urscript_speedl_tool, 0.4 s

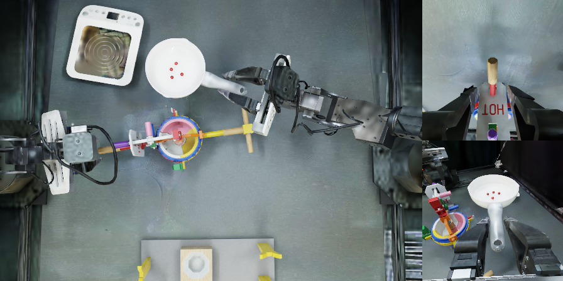R 30 692 155, -92 25 31, 32 1 95, 23. L -236 741 29, 50 87 8, -15 0 99, 35. Camera 849, 0 100 7, 100 0 0

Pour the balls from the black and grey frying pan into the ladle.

speedl(in_tool([-0.021, -0.017, -0.079, -0.10, 0.01, 0.01]), a=5) # right
rq_move(220) # right
speedl(in_tool([0.000, 0.000, 0.000, 0.00, 0.00, 0.00]), a=5) # left
rq_move(110) # left
